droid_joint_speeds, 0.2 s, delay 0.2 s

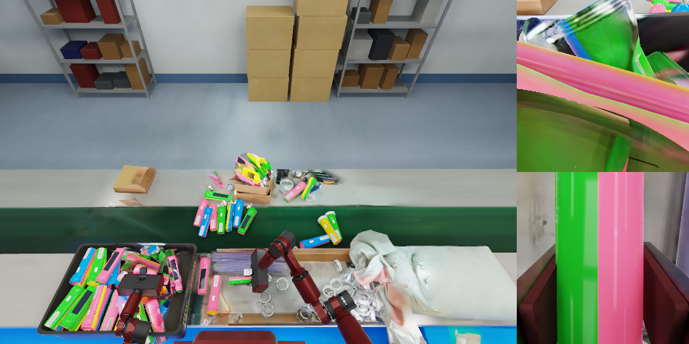R joints 145 -97 -120 -76 43 113 -45, 413 -12 84, -2 35 -94, 100 5 0, 30. L joints -67 -88 108 -142 24 51 -15, 465 430 130, 94 0 -35, -1 -100 -2, 92. Camera -55 -43 1267, 69 -1 -72, -1 -100 0

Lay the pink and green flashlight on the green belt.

[0.19, -0.03, 0.34, 0.52, -0.36, -0.23, -0.11, 0.78, 0.00, 0.00, 0.00, 0.00, 0.00, 0.00, 0.00, 0.00]
